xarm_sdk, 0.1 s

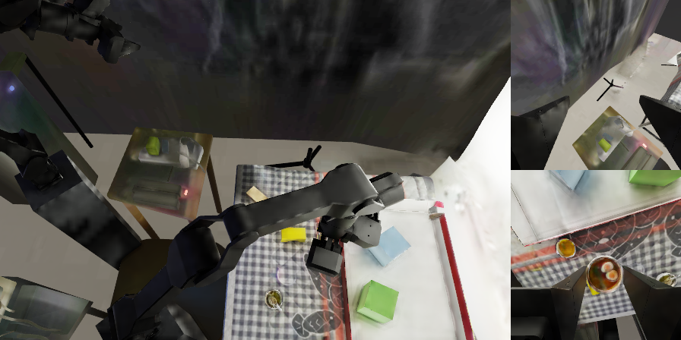R 423 -384 104, 4 1 -100, -87 -49 -4, 37. L 350 243 290, 78 -1 -63, -2 -100 -1, 86. Camera 147 -468 790, 34 39 -86, 76 -65 0
right.set_servo_cartesian([422.5, -384.1, 103.6, -177.5, -0.5, -60.4])
right.set_gripper_position(366)
left.set_servo_cartesian([349.7, 242.5, 290.0, -178.8, -51.1, -2.3])
left.set_gripper_position(850)

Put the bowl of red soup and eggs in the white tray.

right.set_servo_cartesian([485.1, -395.0, 110.4, -177.4, -16.0, -51.4])
right.set_gripper_position(0)
